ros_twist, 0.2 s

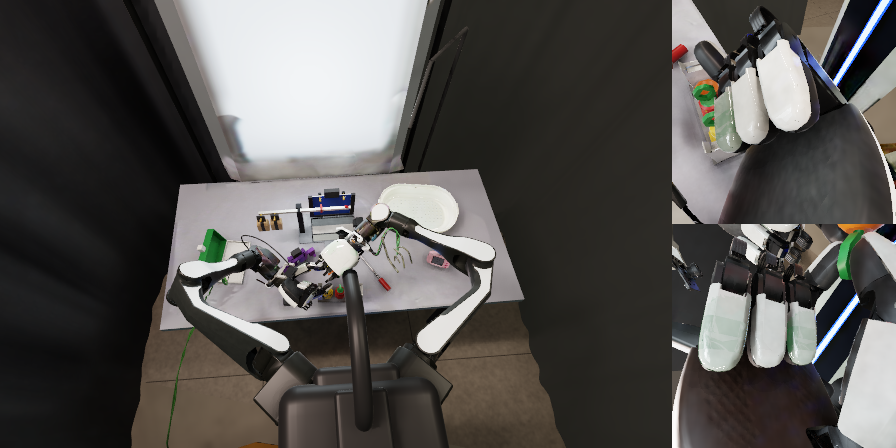R 275 9 179, -35 -1 -94, 48 -86 -16, 3, tips 33 82 69, 37 56 73, 25 72 2, 41 69 -11, 56 66 -23. L 269 46 167, 41 -90 -16, -83 -30 -47, 43, tips 28 -108 75, 31 -43 82, 11 -76 7, 25 -76 -5, 40 -76 -18. Camera -139 41 1219, 50 -3 -87, -5 -100 1

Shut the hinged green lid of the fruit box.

right_twist: {linear: {x: -0.008, y: -0.035, z: -0.027}, angular: {x: -0.09, y: 0.25, z: -0.19}}
right_gripper: {position: 0.000}
right_thumb: {thumb_x: 0.000, thumb_y: 0.000, thumb_z: 0.000}
right_index: {index_x: 0.000, index_y: 0.000, index_z: 0.000}
right_middle: {middle_x: 0.000, middle_y: 0.000, middle_z: 0.000}
right_ring: {ring_x: 0.000, ring_y: 0.000, ring_z: 0.000}
right_little: {little_x: 0.000, little_y: 0.000, little_z: 0.000}
left_twist: {linear: {x: -0.007, y: 0.081, z: -0.018}, angular: {x: 0.23, y: -0.15, z: -0.11}}
left_gripper: {position: 0.049}
left_thumb: {thumb_x: 0.000, thumb_y: 0.000, thumb_z: 0.000}
left_index: {index_x: 0.000, index_y: 0.000, index_z: 0.000}
left_middle: {middle_x: 0.000, middle_y: 0.000, middle_z: 0.000}
left_ring: {ring_x: 0.000, ring_y: 0.000, ring_z: 0.000}
left_little: {little_x: 0.000, little_y: 0.000, little_z: 0.000}
